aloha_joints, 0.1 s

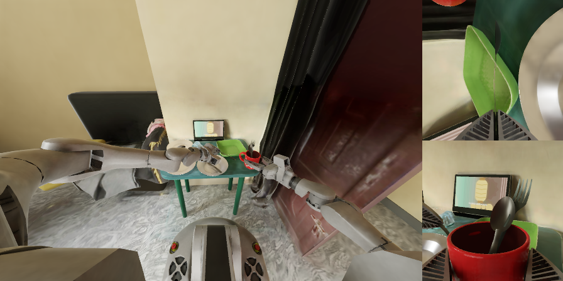R joints -93 -41 5 -113 36 -8 18, 439 -221 111, 87 47 -18, 47 -88 0, 91. L joints -1 47 103 -109 22 32 -10, 538 -20 91, 75 -47 -47, -28 41 -87, 1. Base. Camera -121 23 575, 86 1 -52, 1 -100 0
[-0.022, 0.814, 1.803, -1.903, 0.376, 0.553, -0.180, 0.01, -1.623, -0.708, 0.091, -1.966, 0.625, -0.131, 0.309, 0.75, 0.000, 0.000, 0.000]

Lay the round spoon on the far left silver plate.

[-0.061, 0.859, 1.794, -1.964, 0.369, 0.554, -0.216, 0.00, -1.623, -0.708, 0.091, -1.966, 0.625, -0.131, 0.309, 0.42, 0.000, 0.000, 0.000]
